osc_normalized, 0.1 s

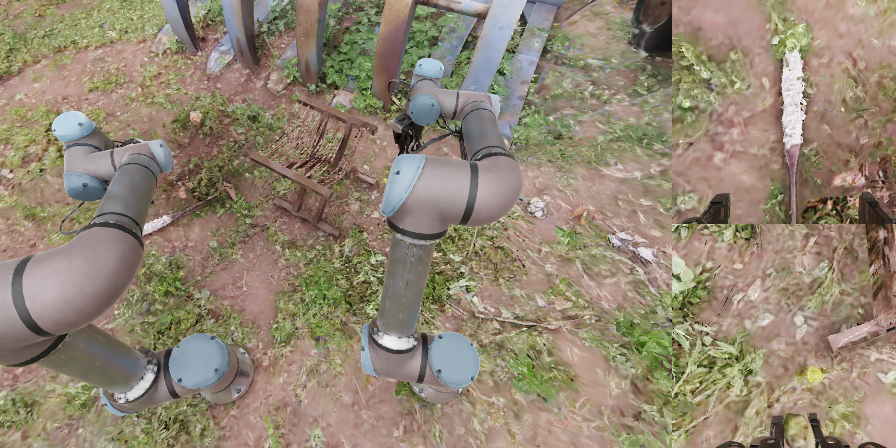R 666 -249 149, -12 9 -99, 79 61 -4, 19. L 482 549 215, 13 -2 -99, 86 50 11, 88. Camera -145 -40 1075, 51 2 -86, 0 -100 -2

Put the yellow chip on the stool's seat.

[0.001, 0.000, 0.067, 0.004, -0.005, 0.039, 1.00, 0.000, 0.000, 0.000, 0.000, 0.000, 0.000, -0.99]
